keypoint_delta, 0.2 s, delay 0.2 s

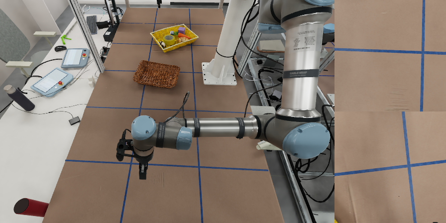R -80 791 1867, 3 100 1, 15 -2 99, 88. L -110 764 241, -10 99 -8, 0 8 100, 88. Camera 1003, -1 82 58, 100 1 0

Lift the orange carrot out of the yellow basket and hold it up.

R596580378493508523506489520
